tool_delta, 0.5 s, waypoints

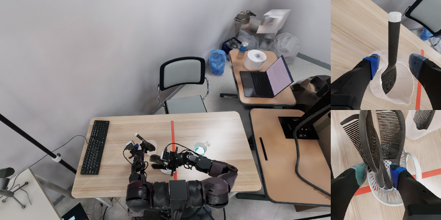R -25 1104 389, -60 78 18, 20 -7 98, 31. L -190 1111 523, -8 43 90, 80 -51 31, 41. Camera 1267, -2 82 57, 100 3 0

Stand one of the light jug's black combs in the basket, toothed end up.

R510499480500500501501 L486498517499499500501
